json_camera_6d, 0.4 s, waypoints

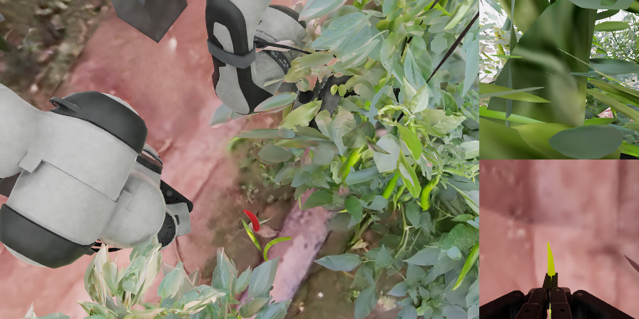R -235 142 1380, -25 6 97, 78 60 17, 3. L 294 -30 974, 84 49 -23, -45 87 22, 9. Camera 1431, 0 -23 -97
{"right": {"position": [-0.235, 0.142, 1.380], "rotation": [0.575, -0.794, 0.197, 0.779, 0.605, 0.167], "gripper": 0.003}, "left": {"position": [0.294, -0.030, 0.974], "rotation": [-0.306, 0.078, -0.949, -0.450, 0.866, 0.217], "gripper": 0.009}}

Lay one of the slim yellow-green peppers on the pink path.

{"right": {"position": [-0.241, 0.150, 1.401], "rotation": [0.596, -0.774, 0.214, 0.765, 0.629, 0.142], "gripper": 0.000}, "left": {"position": [0.301, -0.032, 0.973], "rotation": [-0.286, 0.082, -0.955, -0.467, 0.858, 0.214], "gripper": 0.000}}
